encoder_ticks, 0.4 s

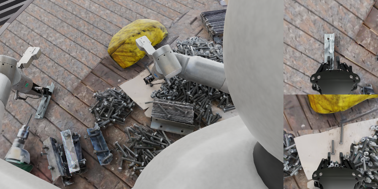R joints 45 13 -60 -78 100 48 -74, 519 -49 56, 45 -2 -89, 16 -98 10, 26. L joints -77 42 101 -48 -68 45 -28, 586 372 58, 31 -15 -94, -42 -91 0, 17. Camera -12 181 811, 52 -18 -83, -33 -94 0
2560,2196,1369,1156,3184,2598,1210,26,1167,2531,3195,1502,1270,2564,1730,17

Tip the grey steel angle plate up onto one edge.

2560,2196,1369,1157,3184,2598,1210,25,1174,2518,3199,1520,1275,2558,1720,18
